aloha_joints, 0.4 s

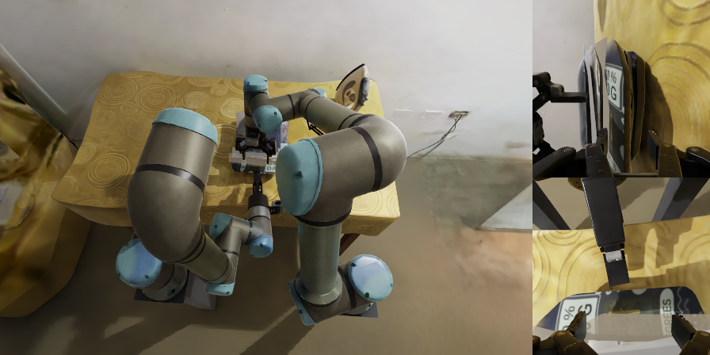R joints 111 -69 100 -108 -84 26, 431 32 90, -26 2 -96, 8 100 0, 87. L joints -3 -66 149 -145 -20 153, 372 25 55, 95 11 -30, -31 0 -95, 44. Camera -145 -45 974, 49 3 -87, 6 -100 0
[-0.049, -1.155, 2.602, -2.528, -0.354, 2.666, 0.51, 1.934, -1.197, 1.741, -1.882, -1.472, 0.447, 0.99]

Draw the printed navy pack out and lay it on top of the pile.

[-0.013, -1.083, 2.604, -2.701, -0.336, 2.778, 0.50, 1.934, -1.176, 1.756, -1.915, -1.472, 0.446, 1.00]
